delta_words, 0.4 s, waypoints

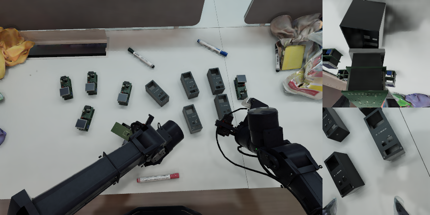R 215 627 190, -16 83 54, 89 36 -29, 57. L -98 655 168, -43 79 43, -48 20 -85, 34. Camera 756, 1 93 38, 100 -1 0

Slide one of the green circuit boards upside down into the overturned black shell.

R right 75 up 11 away 4 tipaway 5 ccw 18 tipright 22 open 1 L right 1 up 2 away 7 tipaway 3 tipleft 1 close 34
